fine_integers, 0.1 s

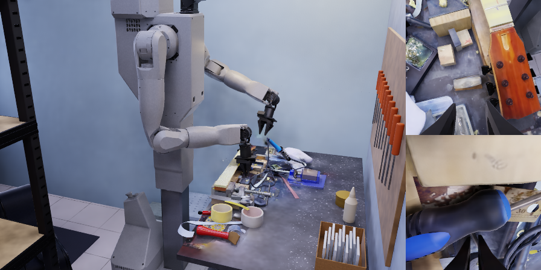R 387 34 49, 14 -17 -98, 99 3 13, 8. L 398 362 161, -14 -52 -85, -97 25 0, 30. Base. Camera 769 -1727 912, -31 89 -34, 94 33 0
38657,3407,4853,20471,20883,-396,790,39834,36234,16114,16229,-21030,4664,3008,0,0,0

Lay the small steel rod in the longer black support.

39381,2998,5049,20429,20685,-309,1748,39834,36234,16108,16241,-20998,4684,3013,-4,-5,1
